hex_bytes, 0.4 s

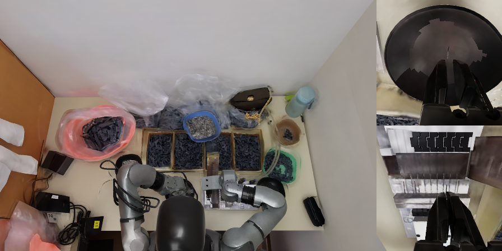R 143 1083 185, 1 100 -1, 1 1 100, 1. L -38 1093 166, 0 100 -1, -98 0 -21, 10. Camera 1120, 0 92 39, 100 0 0

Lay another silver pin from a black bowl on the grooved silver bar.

7F581381E800800800FFF8327EE856800800800DEB
